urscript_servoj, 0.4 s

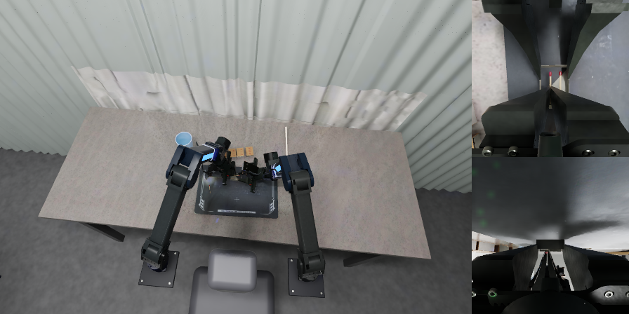R joints 14 151 82 7 -53 -59, 415 -6 17, 5 84 -54, -100 7 0, 31. L joints -19 147 98 -31 24 -107, 421 23 24, -3 -44 -90, -100 7 0, 1. Camera -100 -21 1161, 48 3 -88, 6 -100 0
servoj([0.2480, 2.6426, 1.4231, 0.1142, -0.9168, -1.0381]) # right
rq_move(159) # right
servoj([-0.3369, 2.5677, 1.7088, -0.5350, 0.4230, -1.8760]) # left
rq_move(252) # left

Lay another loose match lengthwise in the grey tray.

rq_move(190) # right
servoj([-0.3369, 2.5467, 1.7077, -0.5593, 0.4241, -1.8672]) # left
rq_move(207) # left
